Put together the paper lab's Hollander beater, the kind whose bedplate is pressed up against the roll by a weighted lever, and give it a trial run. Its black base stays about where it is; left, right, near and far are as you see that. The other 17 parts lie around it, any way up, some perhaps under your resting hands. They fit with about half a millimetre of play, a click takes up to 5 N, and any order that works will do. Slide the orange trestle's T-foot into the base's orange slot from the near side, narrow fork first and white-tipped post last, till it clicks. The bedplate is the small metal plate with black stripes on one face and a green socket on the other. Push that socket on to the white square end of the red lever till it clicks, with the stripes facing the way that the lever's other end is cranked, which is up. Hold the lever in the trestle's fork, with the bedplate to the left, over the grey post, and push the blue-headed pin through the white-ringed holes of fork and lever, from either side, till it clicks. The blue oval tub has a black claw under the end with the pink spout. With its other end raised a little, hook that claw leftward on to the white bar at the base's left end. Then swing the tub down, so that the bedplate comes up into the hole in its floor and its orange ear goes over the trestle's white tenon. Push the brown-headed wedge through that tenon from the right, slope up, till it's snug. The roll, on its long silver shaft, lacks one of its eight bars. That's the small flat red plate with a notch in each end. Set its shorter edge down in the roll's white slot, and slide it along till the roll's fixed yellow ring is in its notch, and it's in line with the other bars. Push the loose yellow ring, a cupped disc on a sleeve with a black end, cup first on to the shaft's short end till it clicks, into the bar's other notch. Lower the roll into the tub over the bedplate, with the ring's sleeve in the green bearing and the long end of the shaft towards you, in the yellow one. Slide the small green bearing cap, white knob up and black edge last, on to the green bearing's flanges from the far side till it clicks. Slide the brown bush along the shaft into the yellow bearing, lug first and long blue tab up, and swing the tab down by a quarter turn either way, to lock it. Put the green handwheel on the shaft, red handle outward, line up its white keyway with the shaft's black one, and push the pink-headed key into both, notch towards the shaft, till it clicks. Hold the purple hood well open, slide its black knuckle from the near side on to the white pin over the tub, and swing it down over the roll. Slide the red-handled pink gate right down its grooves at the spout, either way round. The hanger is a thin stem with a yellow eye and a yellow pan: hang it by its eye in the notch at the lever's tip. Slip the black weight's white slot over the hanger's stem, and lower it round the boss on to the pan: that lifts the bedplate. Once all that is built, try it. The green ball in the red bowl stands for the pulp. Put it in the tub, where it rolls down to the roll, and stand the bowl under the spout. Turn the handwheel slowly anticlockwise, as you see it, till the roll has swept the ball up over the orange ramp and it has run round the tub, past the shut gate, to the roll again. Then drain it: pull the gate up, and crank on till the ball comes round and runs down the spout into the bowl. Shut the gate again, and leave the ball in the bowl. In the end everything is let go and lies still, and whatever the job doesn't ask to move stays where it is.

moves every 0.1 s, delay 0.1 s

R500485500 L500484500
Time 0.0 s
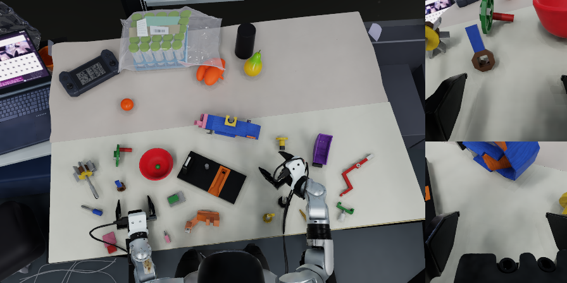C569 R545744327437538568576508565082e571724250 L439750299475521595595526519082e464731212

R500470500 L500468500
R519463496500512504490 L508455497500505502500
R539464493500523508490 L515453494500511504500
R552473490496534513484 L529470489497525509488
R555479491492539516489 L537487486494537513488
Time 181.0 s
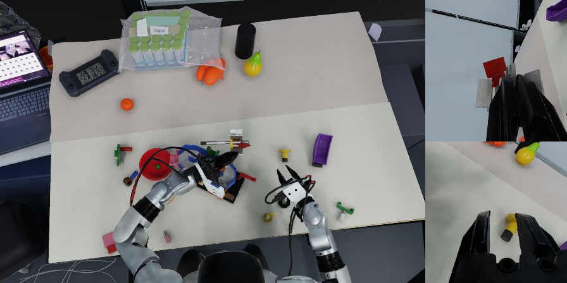C569 R551730318454531583568451555023e580718237 L519709321589500546509598483003e448711267

R486452502509458476500
R480445506510458482500
R474443507509458489500
R469457509505469502500
R468473511500480512500
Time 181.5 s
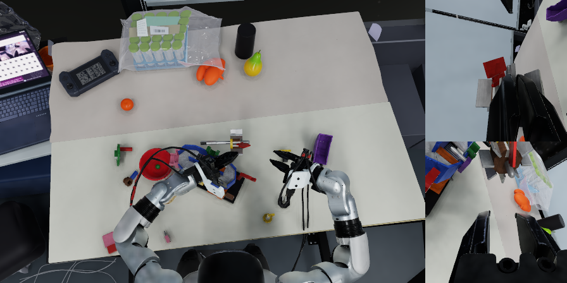C569 R538706321419535547510429570023e584707255 L519709321589500546509598483003e448711267

R475491510497491511500
R484497510499498506500
R493498507
R495496507
R499493506
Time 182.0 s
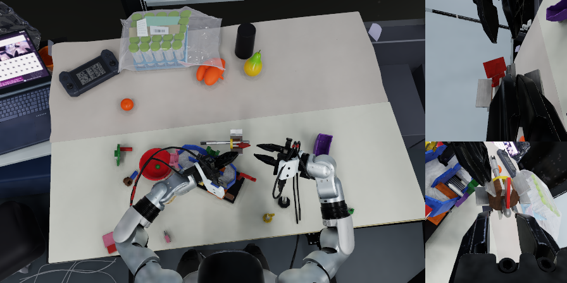C569 R529707323413530539510433574023e578707263 L519709321589500546509598483003e448711267

R500492505
R502491504
R503492504
R503491504
R503491504
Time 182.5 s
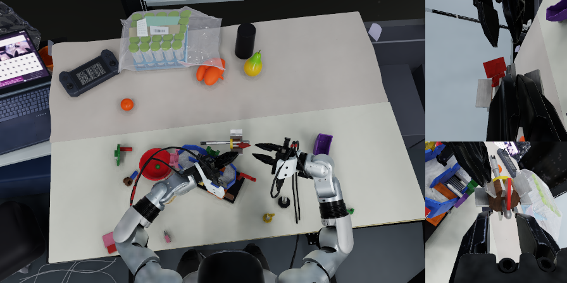C569 R529707323413530539510433574023e578707264 L519709321589500546509598483003e448711267

R502492502
R502494502
R501496501
R501498500
hold
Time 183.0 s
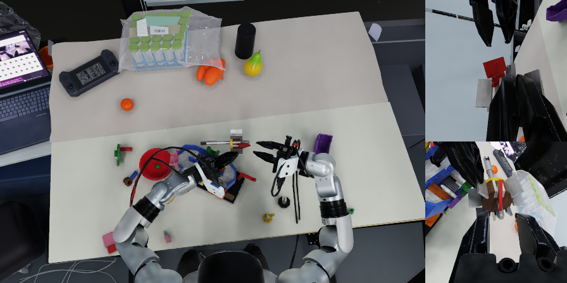C569 R529705324413528540511432572023e577707264 L519709321589500546509598483003e448711267

hold
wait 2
R495502501500501500492
R490503503501501500492
R488505503501501499495
R490507502
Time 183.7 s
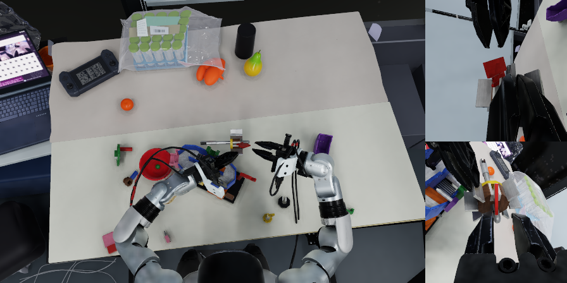C569 R527705325413527542513431572015e577707264 L519709321589500546509598483003e448711267

R491505502
R491504503
R490504503
R493504503
R495504503
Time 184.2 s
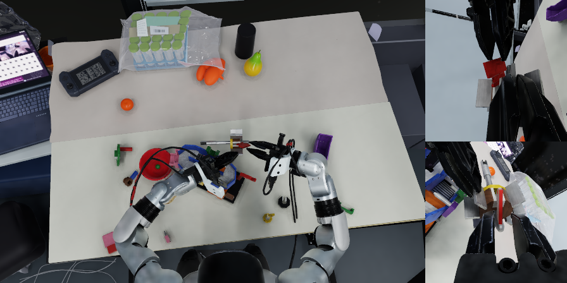C569 R524706326413527542513431571015e576708265 L519709321589500546509598483003e448710267

R495503502
R496503502500500499486
R497503501500500499486
R497502500
R498501501
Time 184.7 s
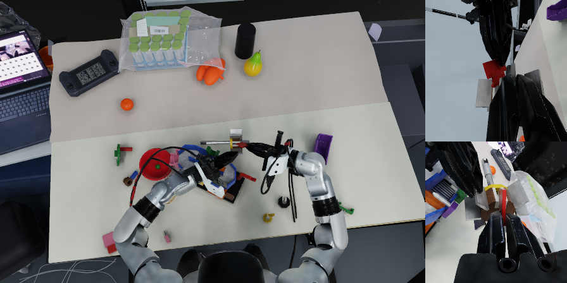C569 R524707326413527542513431572003e575708266 L519709321589500546509598483003e448710267

R498501501
R498501501
hold
hold
L501500498
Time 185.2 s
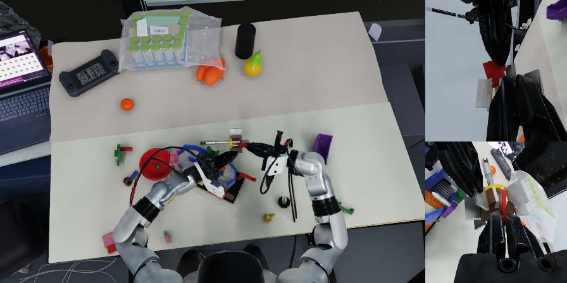C569 R523707326414528542512431571003e575708266 L518709321589500546509598483003e448710267

L501500498
R499497498499501499498 L502499498
R500493496499502497498 L502500498
R498492495498505491498 L501500498
R497492495497507487498
R495493496496509484498
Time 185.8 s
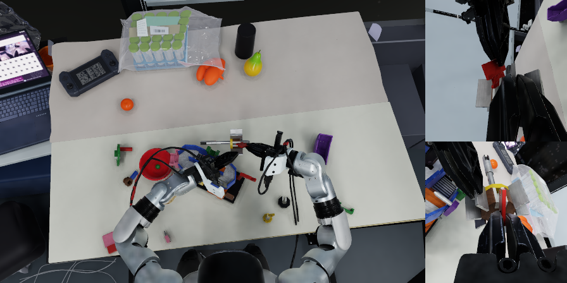C569 R523705325419537545509432573003e577705266 L519709321589499545509598483003e448710267

R496494497496510483498 L500502501
R497496498496511483498 L500502501
R499497499496512483498 L499502501
R500499500495512482498 L499502501
R502501501495513482498
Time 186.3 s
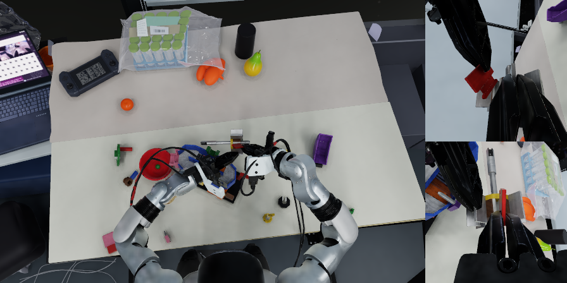C569 R520701324438557553502433574003e576695271 L519709320589500545508598482003e448711267

R503505500493513481498 L499499502
R503506500493513482498 L499499502
R503506501493513482498 L499499502
R504507501493514482498
R505506502494513483498
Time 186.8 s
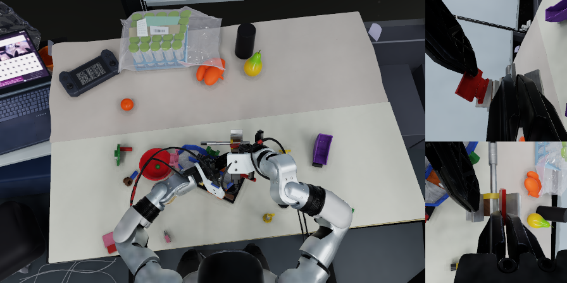C569 R518701323464575556495438579003e568683277 L519710321589501545508598482003e448711267

R506507504495513484498
R507505504497510490498
R507503504498507494498
R506502503499504498498
R503499503
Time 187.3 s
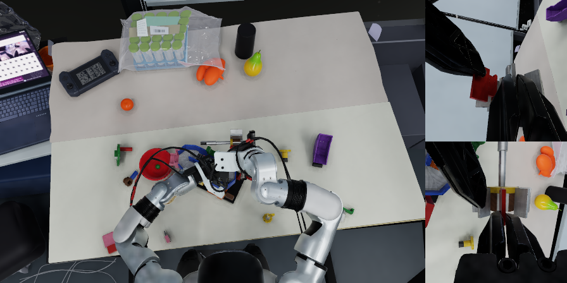C569 R518702323482581555494443582003e562676280 L519709321589500546509598483003e448711267

R503498503e501495498
R503498503e501495498
R502500501
hold
hold
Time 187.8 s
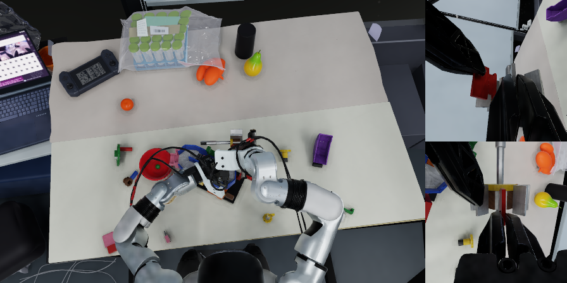C569 R519702324483581556495443582003e562675280 L519709321589500546509598483003e448711267

hold
hold
hold
hold
R501499499
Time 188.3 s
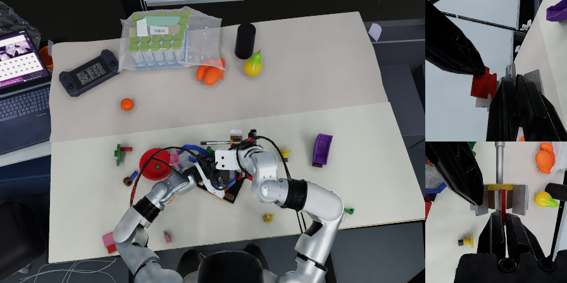C569 R519702324483581556495443582003e562675279 L519709321589500546509598483003e448710267

R502499498499501500498
R501499498
R500499498
hold
hold
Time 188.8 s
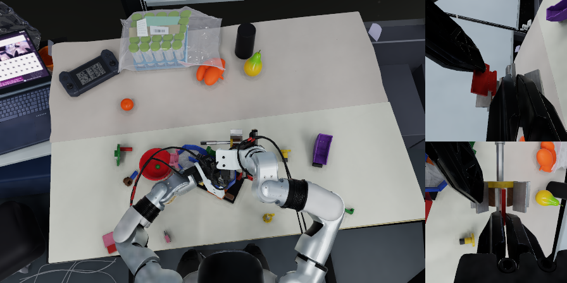C569 R520702323483582555496443582003e562675279 L519709321589500546509598483003e448710267

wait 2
R500501500
R500503501
R500505503
R501506504
R501508505
R501508506
R500507505
R500504503
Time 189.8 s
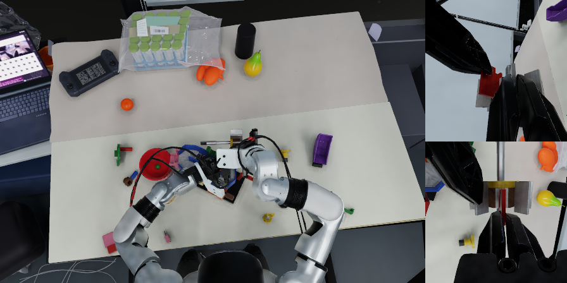C569 R520704325483582555496444582003e562676280 L519709321589500546509598483003e448710267

R500503502
R500502501
R500502501
R500502501
hold
hold
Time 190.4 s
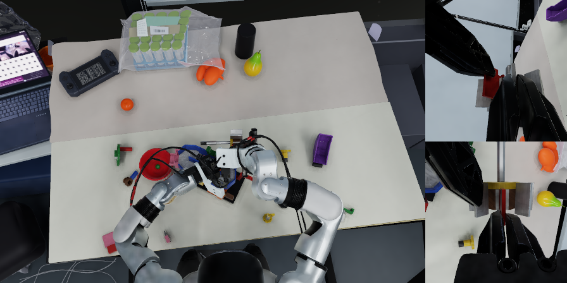C569 R520705325483582555496443582003e562677280 L519709321589500546509598483003e448710267

hold
hold
R498501500
R496501500
R495501500
R494501500
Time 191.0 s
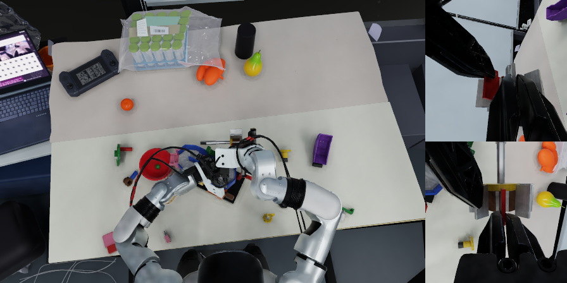C569 R519705326483581556497443582003e561677280 L519710321589501546508598482003e448710267

R495500499
R498499499 L501499498
R499499499 L501499498
R498499499 L501499498
R498499499 L501499499
L501499499
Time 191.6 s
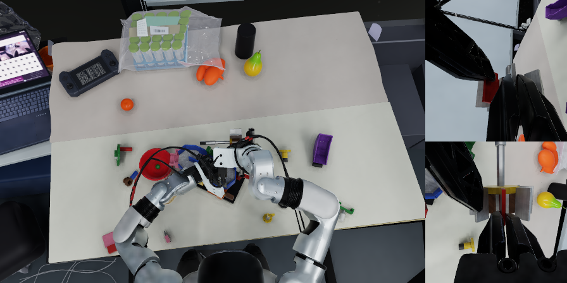C569 R518705326483581556497443582003e560677280 L519710321589501546509598482003e448710267

hold
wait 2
R499500499500499501514
R499500499500499501514
R499500500500499501509
L497503504
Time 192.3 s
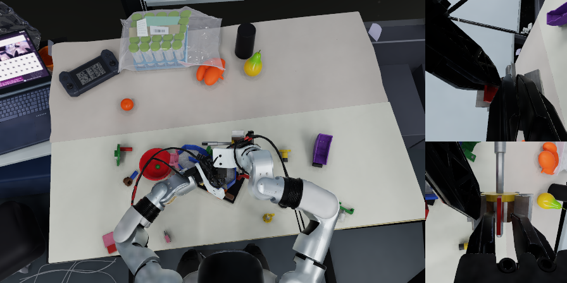C569 R518705325483581555496443582015e560677280 L519709320590499544509598483003e448711267

L498503504
L498502503
R502496498 L499502501
R503493496
R503489493500501499500
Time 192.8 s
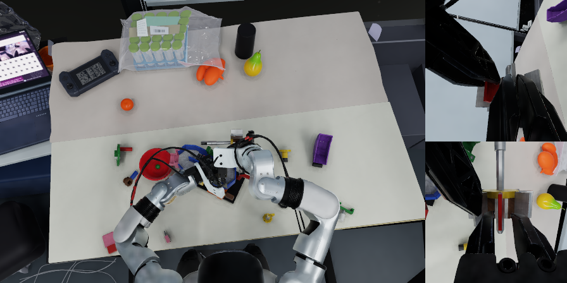C569 R518705325482582555496444583015e561676280 L519709321589500546509598483003e448711267

R503486491
R504485490
R506486490
R527498489503498511516
R548510488505496522516
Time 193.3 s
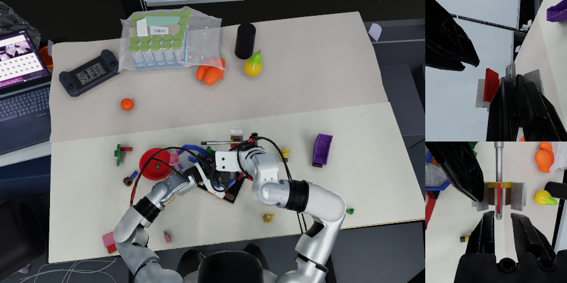C569 R527703321478581555502444583026e569681272 L519709321589500546509598483003e448711267

R551523492512503534517e569560442
R535521498520509540510e546565434
R528521503523521541512
R529515510525530539508
R528515511520535535505
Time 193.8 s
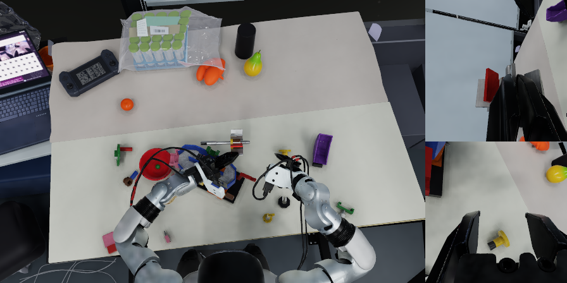C569 R545722320460549577559449563046e582708250 L519709321589500546509598483003e448711267

R530522510512537534500
R529530508504538532500
R529539505498538532500
R523543502493532526500
R518544500490527522500
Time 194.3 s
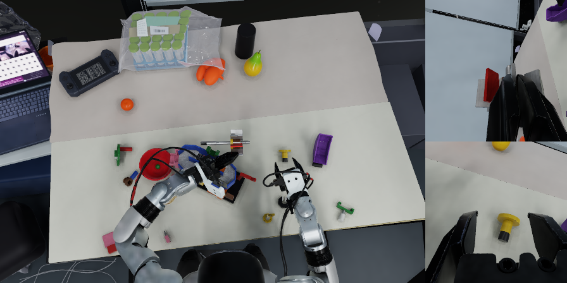C569 R556736323489535593597485517047e571727239 L519709321589500546509598483003e448711267

R511535499490517515500
R505527498491511510500
R500513499495504505500
R495505499498500502500
R493501499
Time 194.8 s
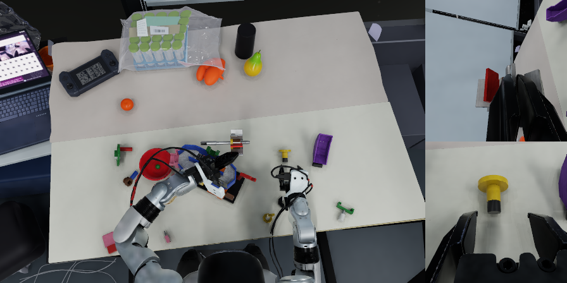C569 R562747323502544590600499498047e563731238 L519709321589500546509598483003e448711267

R492499500
R492499500
R492499499
R493499499
R494499500
R497501499
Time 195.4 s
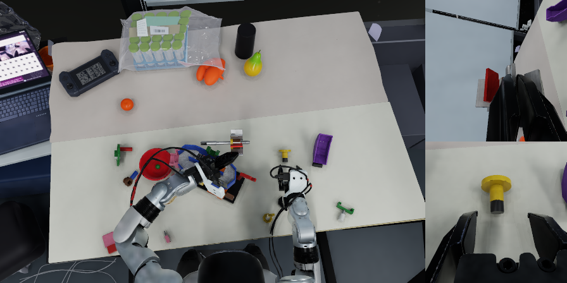C569 R560746323501544590600499500047e563731238 L519709321589500546509598483003e448711267

hold
hold
hold
hold
R500506507500500500489
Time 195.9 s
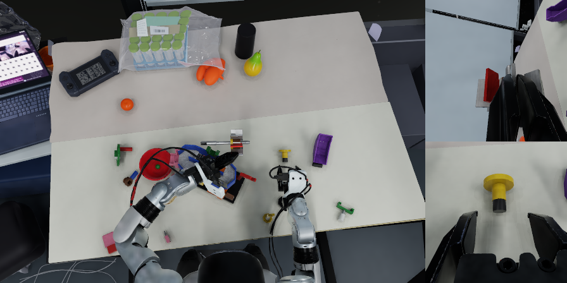C569 R560746323500544590600499500047e563731239 L519709321589500546509598483003e448711267

R500510512500500500489
R500512513499500500493
R501510511499500500495
R500509510
R501508509
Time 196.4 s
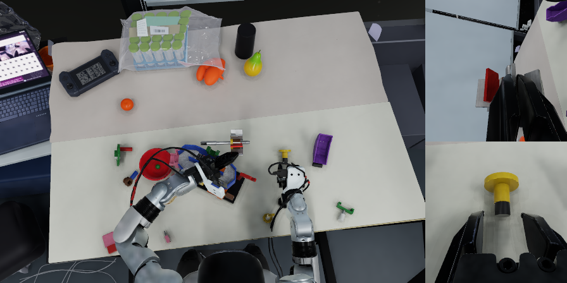C569 R559751328499545589600501501033e563731242 L519709321589500546509598483003e448711267

R500507508
R500505508
R500505508
R500505508
R500504506501500499493
